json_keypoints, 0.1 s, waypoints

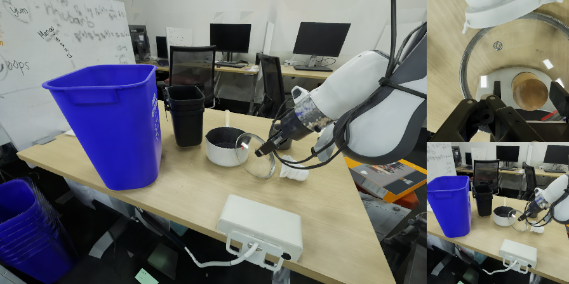R 586 25 83, 55 11 -83, -19 98 0, 60. Camera 333 447 397, 65 -54 -53, -63 -78 2
{"arm": {"points": [520.2, 11.9, 182.6, 593.8, -14.6, 83.2, 578.8, 64.0, 83.4]}}

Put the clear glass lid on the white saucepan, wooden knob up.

{"arm": {"points": [518.1, 12.5, 183.1, 591.3, -14.7, 83.5, 576.5, 64.3, 83.5]}}
